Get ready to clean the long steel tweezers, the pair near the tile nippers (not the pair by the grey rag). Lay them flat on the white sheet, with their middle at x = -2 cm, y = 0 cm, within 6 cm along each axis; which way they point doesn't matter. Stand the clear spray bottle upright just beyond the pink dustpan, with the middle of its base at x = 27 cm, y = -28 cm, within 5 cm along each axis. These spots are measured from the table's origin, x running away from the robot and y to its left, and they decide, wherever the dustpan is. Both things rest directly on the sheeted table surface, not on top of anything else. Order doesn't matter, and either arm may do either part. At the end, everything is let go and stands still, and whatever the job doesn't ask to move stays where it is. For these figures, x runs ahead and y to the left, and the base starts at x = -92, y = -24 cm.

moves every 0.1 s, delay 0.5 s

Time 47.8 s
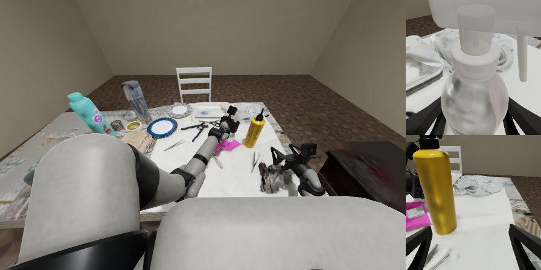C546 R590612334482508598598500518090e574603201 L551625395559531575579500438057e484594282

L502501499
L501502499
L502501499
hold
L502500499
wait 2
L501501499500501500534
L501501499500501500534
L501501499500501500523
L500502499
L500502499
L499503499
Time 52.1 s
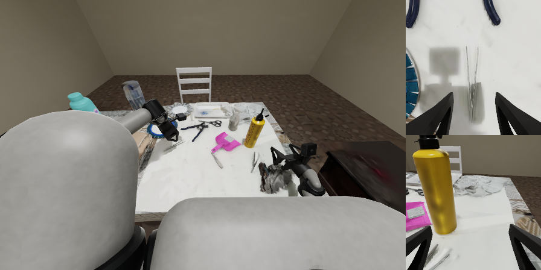C546 R590612334482508598598500518090e574603201 L463625359520597515560500420047e424558275

L496502498
L496502498
L497501499
L498501499
L498501499
L498501499
L498502499
L498501499
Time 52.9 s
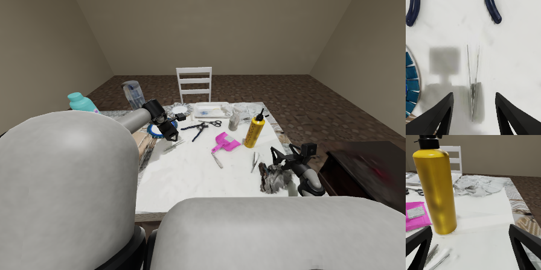C546 R590612334482508598598500518090e574603201 L462625358520597515560500420047e424558275

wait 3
L497510498
L494520497
L492528496499501501494
L493528496499501501494
L497520499
L501515499
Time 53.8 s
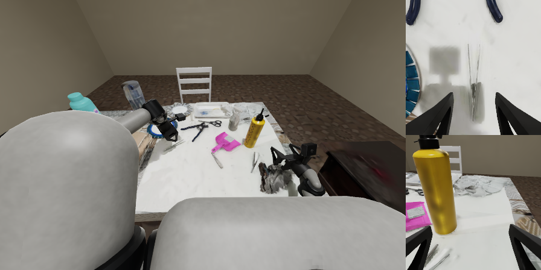C546 R590612334482508598598500518090e574603201 L462626359520597516559501419047e424559275

L502512500
L501512500
L501508500501500500494
L501504499500500500494
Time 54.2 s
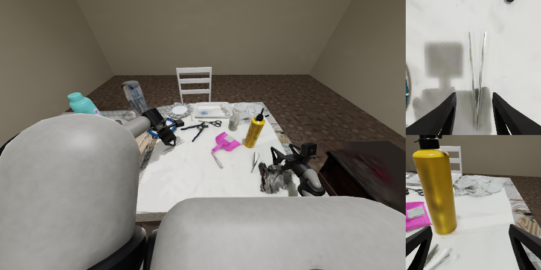C546 R590612334482508598598500518090e574603201 L458635357519597514559500419041e424561274

L501502500500500500488
L500501500500500500488
L500501500500500500488
L500501500501500500488
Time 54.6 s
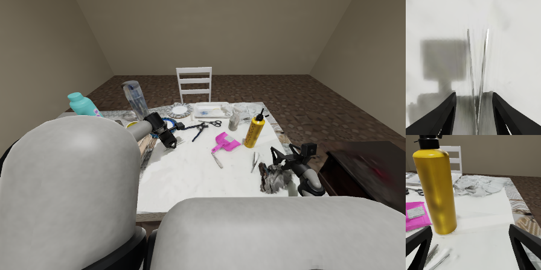C546 R590612334482508598598500518090e574603201 L458640357519597514559500419039e425564274

L500501500501499500488
L500501498500499500491
L500502497499500500493
L500501498500500500495
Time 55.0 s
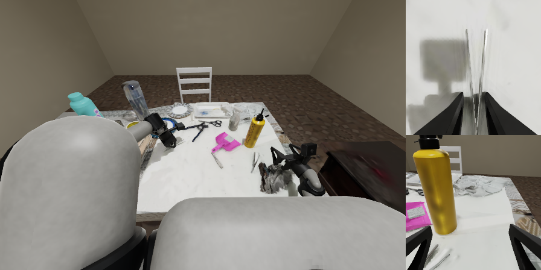C546 R590612334482508598598500518090e574603201 L459640357520597514558500419023e425564274

L500500498500499500495
L500490498499499500504
L500479498
L501471498
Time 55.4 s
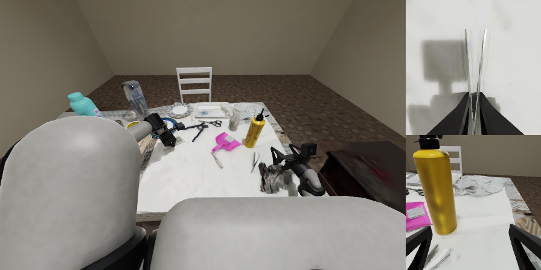C546 R590612334482508598598500518090e574603201 L459640358520597515558501419011e425564274

L500466502
L500480501
L499491500
L501497499
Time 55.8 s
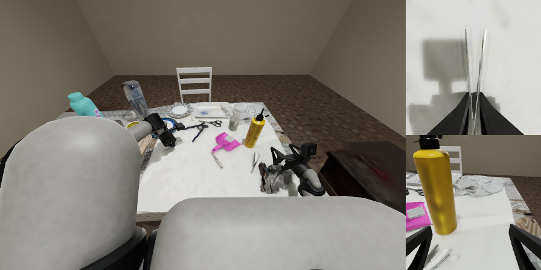C546 R590612334482508598598500518090e574603201 L458639357519597514559500419011e425563273

L501498499
L501498499
L501499499
L501499499
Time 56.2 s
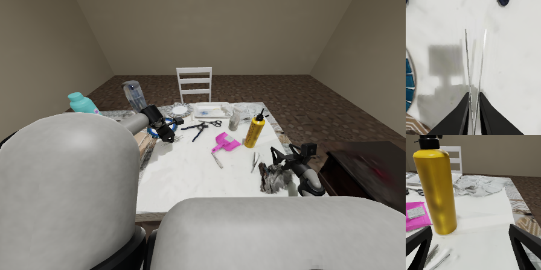C546 R590612334482508598598500518090e574603201 L458630357519597514558501419011e423559273

L501498499
L501498499
L501499499
L501499499
L501498499
L501498499
L506498490
L511498481
L517499467
L520500457
L523501450
L523502449
L523502448
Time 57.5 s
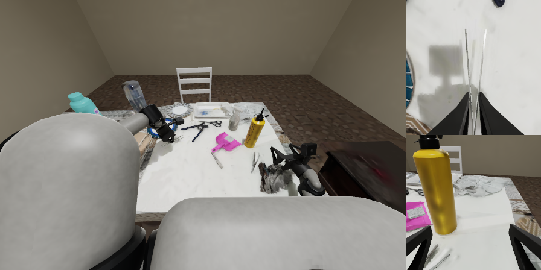C546 R590612334482508598598500518090e574603201 L461629354520597514558501418011e422559271

L524502448e495510480
L518511460e497506486
L509518474
L503521487
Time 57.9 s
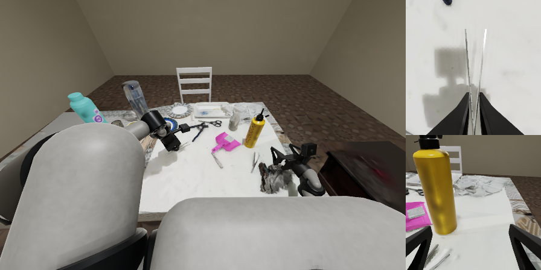C546 R590612334482508598598500518090e574603201 L470628337520597515558501419011e419562264

L503520494
L500515501e499491503
L500512502e499488505
L498502503
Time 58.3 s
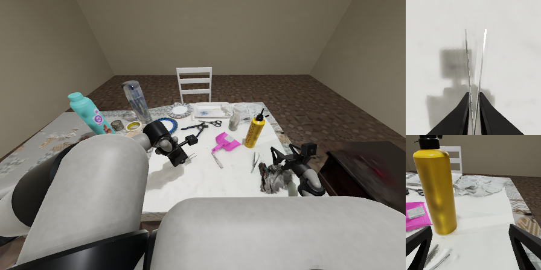C546 R590612334482508598598500518090e574603201 L477630323520597515559501419011e417566259

L496497505
L499498501
L500498501
L500498501
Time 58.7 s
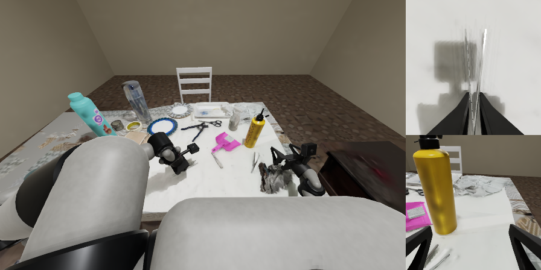C546 R590612334482508598598500518090e574603201 L479640318521597512558498419011e418567258

L500497501
L500497501
L500498501
L500498501
L500498501
L500498501
L500498501
L500498501
L500498501501500500526
L501498500501500500526
L500498500500500500517
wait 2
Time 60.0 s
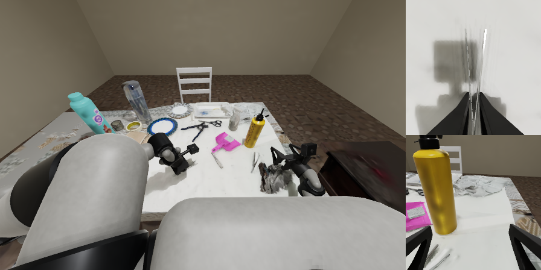C546 R590612334482508598598500518090e574603201 L478640320520597514558499419011e418566258

L501499499
L501498499
L501486499
L500475500
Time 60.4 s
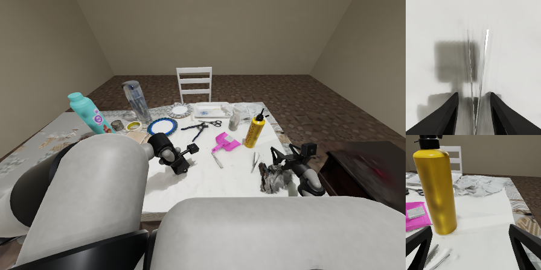C546 R590612334482508598598500518090e574603201 L478639320519597515559501419036e418566258

L499458502505500495500
L498449502508500491500e480436490
L497459497507500492500e484420492
L491467498505499495500
L492477507506499498500
L496491502
